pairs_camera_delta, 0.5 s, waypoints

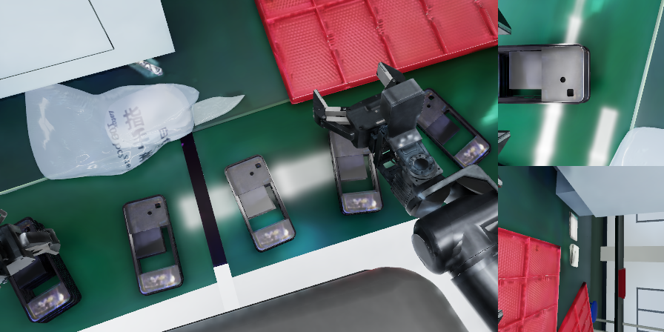R 149 -145 820, -39 -78 48, 91 -39 11, 107. L -345 152 796, 0 28 96, 85 -51 15, 92. Camera 907, 0 -28 -96

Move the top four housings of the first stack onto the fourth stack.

R: position x=+0 y=+0 z=+0 rotation rx=+0.0 ry=-0.2 rz=-0.1 | L: position x=-15 y=+1 z=-2 rotation rx=+0.0 ry=+0.4 rz=+0.5 grip=+1
